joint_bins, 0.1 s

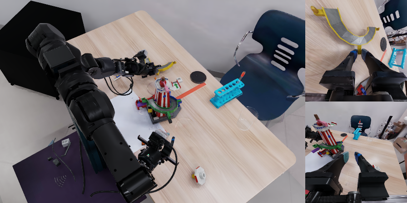R joints 2 83 -77 107 69 -19 54, 226 -228 204, 92 30 -26, 31 -95 1, 15. L joints -34 -2 6 22 -59 8 0, 443 174 34, 75 7 -66, 56 -60 57, 10. Camera -98 -572 1094, 33 47 -82, 83 -56 1

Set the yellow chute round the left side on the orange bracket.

128 128 128 128 128 128 128 40 139 126 129 154 129 141 136 0
